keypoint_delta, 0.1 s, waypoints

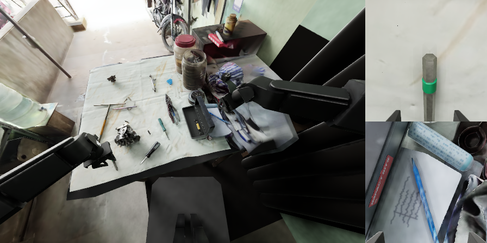R 193 428 340, -25 91 34, 81 0 58, 56. L -337 547 104, 12 98 -16, 81 0 59, 35. Base. Camera 580, -1 87 50, 100 1 0

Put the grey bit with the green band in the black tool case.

R499499501496500496505502500 L499509500506499503498500498 B500500500
